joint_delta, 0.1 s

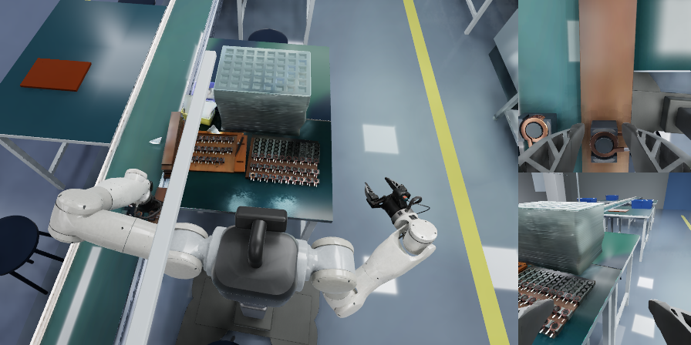R joints -98 -74 151 -118 1 39 81, 355 -410 259, 90 35 -26, 36 -93 -1, 82. L joints 102 23 -57 -106 -112 40 5, 241 472 37, 0 0 -100, 0 -100 0, 34. Camera -195 -9 1243, 49 3 -87, 9 -100 2

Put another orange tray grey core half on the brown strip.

L470545515480491505475501
